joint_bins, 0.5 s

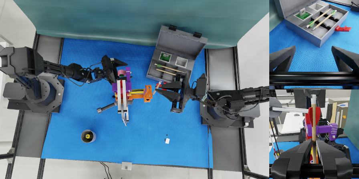R joints 10 -35 53 39 -28 -36, -5 -104 356, 11 99 4, 99 -11 -1, 5. L joints 15 11 49 -8 -42 -1, 142 30 120, 35 -88 -32, -92 -39 8, 66. Camera -195 -21 1047, 25 1 -97, 8 -100 1

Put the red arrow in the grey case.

72 119 116 115 239 139 0 128 128 128 128 128 128 255
